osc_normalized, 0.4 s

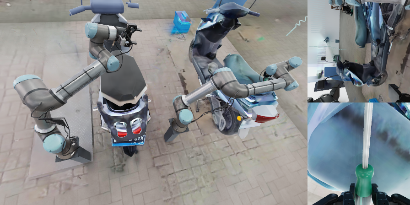R 143 -1304 886, 21 -32 -92, 84 54 0, 32. L 463 -169 1150, 24 -91 -34, -9 33 -94, 87. Camera -338 14 1728, 45 -23 -86, -25 -96 13

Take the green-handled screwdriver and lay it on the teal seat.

[0.003, -0.003, -0.039, 0.000, 0.000, 0.000, 1.00, 0.000, 0.000, 0.000, 0.000, 0.000, 0.000, -1.00]
